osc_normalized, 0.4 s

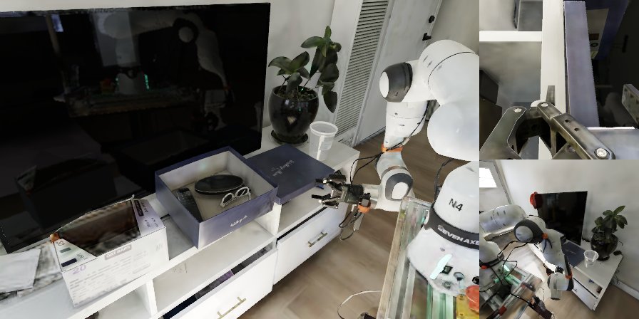R 369 -295 213, 92 38 2, -2 1 100, 69. Camera 164 679 918, 41 -75 -53, -86 -50 5

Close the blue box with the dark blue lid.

[0.077, -0.024, 0.001, -0.001, 0.004, -0.012, -0.60]
